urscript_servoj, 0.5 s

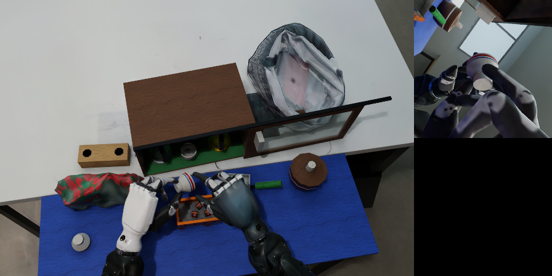R joints -18 -9 32 -6 -57 4 -18, 439 25 155, 23 96 -13, 41 2 91, 59, tips -75 77 153, -81 151 162, -83 101 130, -110 121 131, -97 103 84. L joints -15 18 -24 -7 32 -5 18, 440 67 160, 18 -98 7, 60 17 78, 23, tips 65 98 154, 69 144 159, 74 111 130, 101 133 132, 88 112 84. Camera 140 38 957, 46 -5 -89, -11 -99 0
servoj([-0.3180, -0.1503, 0.5600, -0.0962, -1.0033, 0.0651, -0.3064]) # right
rq_move(72) # right
set_thumb([-0.075, 0.077, 0.153]) # right
set_index([-0.081, 0.151, 0.162]) # right
set_middle([-0.083, 0.101, 0.130]) # right
set_ring([-0.110, 0.121, 0.131]) # right
set_little([-0.097, 0.103, 0.084]) # right
servoj([-0.2551, 0.3208, -0.4111, -0.1189, 0.5588, -0.0923, 0.3174]) # left
rq_move(188) # left
set_thumb([0.065, 0.098, 0.154]) # left
set_index([0.069, 0.144, 0.159]) # left
set_middle([0.074, 0.111, 0.130]) # left
set_ring([0.101, 0.133, 0.132]) # left
set_little([0.088, 0.112, 0.084]) # left

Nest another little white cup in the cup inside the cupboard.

servoj([-0.3542, -0.1332, 0.5640, -0.0333, -0.9916, 0.0308, -0.3353]) # right
rq_move(61) # right
set_thumb([-0.075, 0.078, 0.153]) # right
set_index([-0.081, 0.150, 0.162]) # right
servoj([-0.2553, 0.3205, -0.4121, -0.1189, 0.5594, -0.0930, 0.3179]) # left
rq_move(229) # left
